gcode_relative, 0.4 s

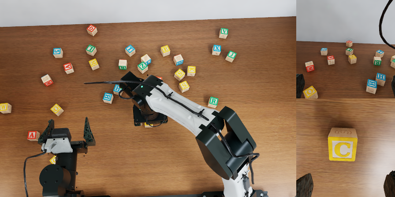R 275 9 72, -3 -2 -100, 6 -100 2, 62. L 242 252 196, 100 2 -5, 2 -100 2, 101. Camera 24 20 910, 37 -1 -93, -4 -100 -1

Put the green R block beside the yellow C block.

T1 G91 G1 X23.4 Y-102.5 Z-3.4 A-1.3 B2.1 C24.8 S62.4
